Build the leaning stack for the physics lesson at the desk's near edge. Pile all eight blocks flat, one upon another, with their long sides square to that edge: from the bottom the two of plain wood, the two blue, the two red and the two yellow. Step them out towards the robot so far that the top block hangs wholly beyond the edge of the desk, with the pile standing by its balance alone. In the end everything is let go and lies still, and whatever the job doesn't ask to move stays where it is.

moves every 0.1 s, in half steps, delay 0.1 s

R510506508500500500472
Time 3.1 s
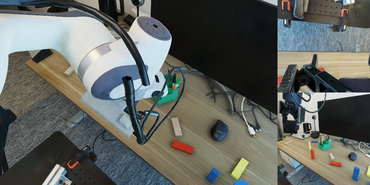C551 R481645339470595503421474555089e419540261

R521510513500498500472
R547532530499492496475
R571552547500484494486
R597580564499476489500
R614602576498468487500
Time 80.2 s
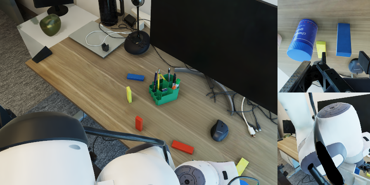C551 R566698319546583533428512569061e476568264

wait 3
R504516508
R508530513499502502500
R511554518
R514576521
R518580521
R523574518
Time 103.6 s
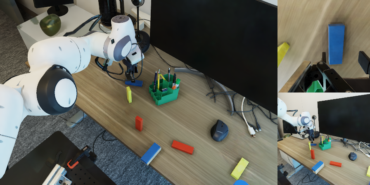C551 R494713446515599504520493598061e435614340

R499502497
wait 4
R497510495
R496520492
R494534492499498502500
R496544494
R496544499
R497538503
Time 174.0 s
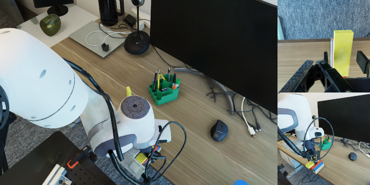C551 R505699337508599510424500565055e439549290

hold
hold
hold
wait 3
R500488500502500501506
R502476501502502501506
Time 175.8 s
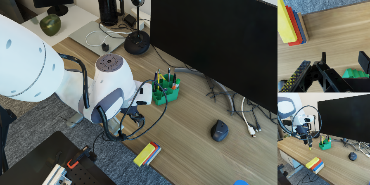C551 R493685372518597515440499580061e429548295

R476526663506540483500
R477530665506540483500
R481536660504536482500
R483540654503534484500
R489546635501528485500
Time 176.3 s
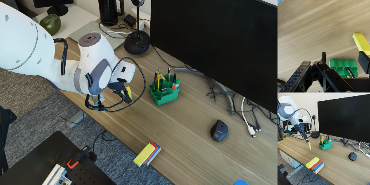C551 R485688400528595514459499591061e423557312

R493550616502522486500
R501550585501516490500
R504550558501510492500
R508540534501508496500
R506530521501506498500
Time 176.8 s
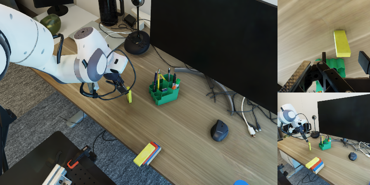C551 R484697414534593512465501594061e418568324

R501518515503506499500
R500508513502506501500
R500504513504506501500
R499502510504506501500
R499504510504506501500
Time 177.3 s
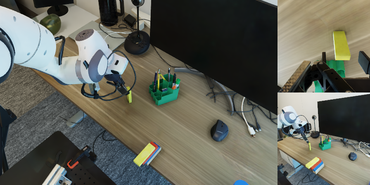C551 R484698415534593511466501594061e418571326

R499504508
R499504508
R500504506
R499502504
hold
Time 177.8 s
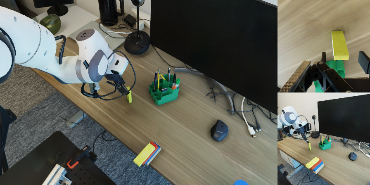C551 R484699416534593512468500595061e418571326

hold
hold
hold
hold
hold
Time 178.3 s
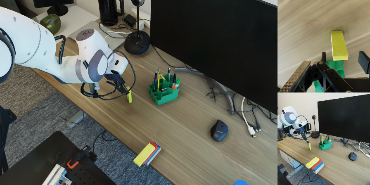C551 R484699416534593512468500595061e417572327

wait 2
R506514500
R512528502
R513550504
R516566508
R515564511
R512558515
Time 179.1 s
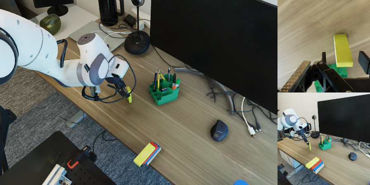C551 R485706415535593510469502595061e417575329

R508544515
R505530516
R503516516
R501508515
R501504515
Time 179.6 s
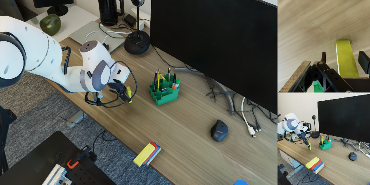C551 R486711415536593510468502595061e418580332

R500504513
R501504509
R503502505
R501502503500498500460
R500500500498496499460
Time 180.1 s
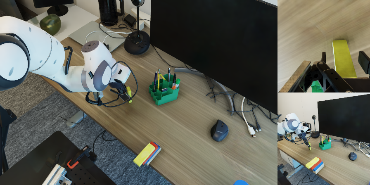C551 R486712417534593512469499595057e420580332

R498500499498496499460
R500500500498496499466
R501500498499498497477
R501500498499498497483
R501484498501500498483
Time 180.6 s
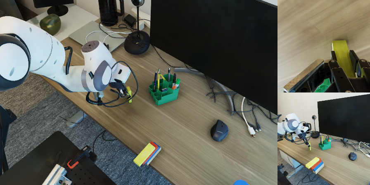C551 R486712417534593512468500595029e420579332

R501468496499500497483
R504448474495496509490
R507428447492492518490
R508420412484488535490
R505418384479486550490
R499422369477484558490
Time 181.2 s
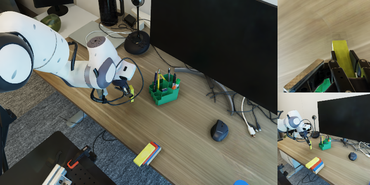C551 R490705411524597508462502593029e427574327

R493428369476482560490
R484438375474480559490
R476450382474480559490
R474458393472480558490
R480462401470482558490
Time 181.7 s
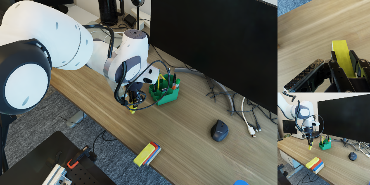C551 R493696389490599493451502587029e441565315

R486466407469482555490
R492468411469482555490
R497476415468482553490
R500482416466482552490
R502486417462482551490
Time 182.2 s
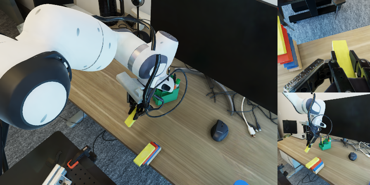C551 R493689370462588471440500580029e450569313

R507486414458482549490
R513486410457480547490
R517486404456480544490
R521486397455480542490
R523486392453478541490
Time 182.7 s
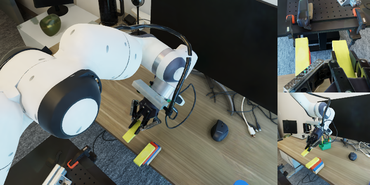C551 R495687351443564448431498573029e460583317

R524492394455480536490
R523498398458482532490
R519508418468486521490
R518514434477492511490
R511512459484494505490
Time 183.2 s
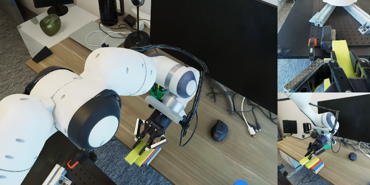C551 R498691333439540432425497566029e467596319

R508508477489496501490
R506502489490496499490
R506500496492496497490
R508496496492498497490
R506492496492498497490
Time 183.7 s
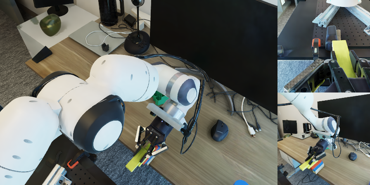C551 R498694331439538431424497565029e468600319

R506490496492498497490
R506490496492498497490
R506490496492498497490
R506490496492498497490
R504490495492498497490
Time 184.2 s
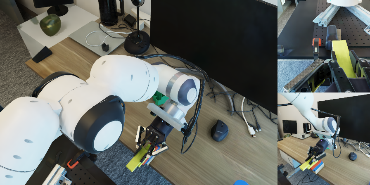C551 R499694331439538430424498565029e468600320

R501492496492498497490
R498494499
R497496501
R497496503
hold
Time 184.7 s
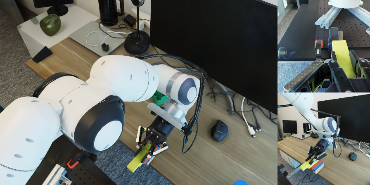C551 R499693331440536429424500565029e468601320

hold
hold
hold
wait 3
R498500499502500501519
R498500499502500501519
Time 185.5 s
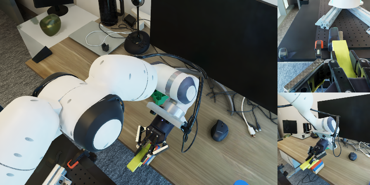C551 R499693331440536428424501564029e468601320

R498500499502500501518
R498500499502500501516
R498500499502500501506
hold
hold
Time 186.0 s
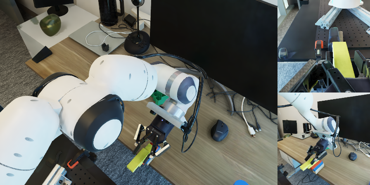C551 R499693331440536428423501564048e468601320

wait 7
R500500500502500501507
R502500501502500501507
R502502501501502498505
hold
hold
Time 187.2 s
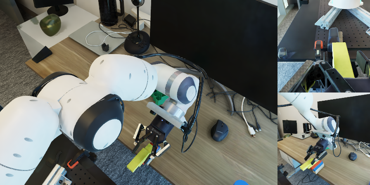C551 R499693331440537429424500564054e468601320

hold
hold
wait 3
R497486501500500500506
R499470502500500500506
R510452514
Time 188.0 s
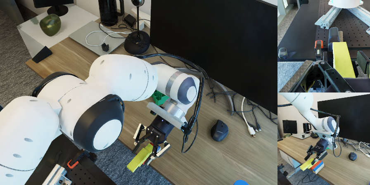C551 R499692331440537429424500565061e468600320

R521438526
R529438535
R535446541
R532462536
R530478531
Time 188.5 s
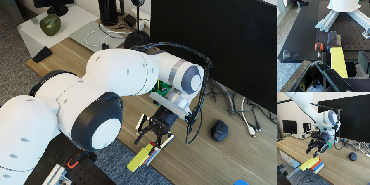C551 R503681336441539430424501565060e468600320

R523490520496500505500
R516496514496498505500
R511500510496498505500
R506502508496498505500
R504502506496498505500
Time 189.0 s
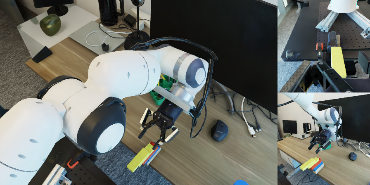C551 R505680338440539430424501565060e469604320

R503502503496498505500
R503502503496498505500
R503500503496498505500
R505502504
R508502507
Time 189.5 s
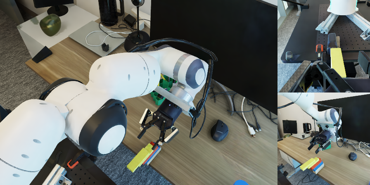C551 R504680338439536429424501565060e469606320

R510498508
R510492508
R509490505
R506492502
R503496499
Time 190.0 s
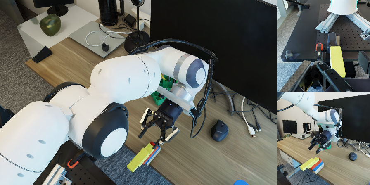C551 R506680339440537429424500565060e470610320

R499498496
R499500496
R499500496
R497500497
R497500497
R497500497
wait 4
